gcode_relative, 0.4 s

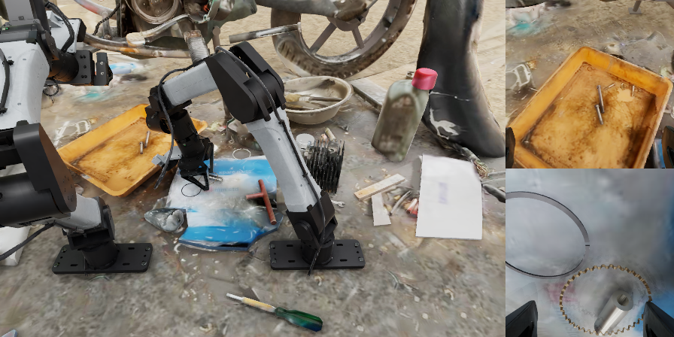R 230 25 35, -5 -28 -96, 100 -8 -3, 68. L 278 272 304, 82 -2 -57, -1 -100 1, 98. Camera -448 -93 636, 76 0 -65, -1 -100 -1

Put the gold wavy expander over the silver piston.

T1 G91 G1 X0.0 Y-0.2 Z0.7 A-0.1 B0.0 C-0.2 S67.9
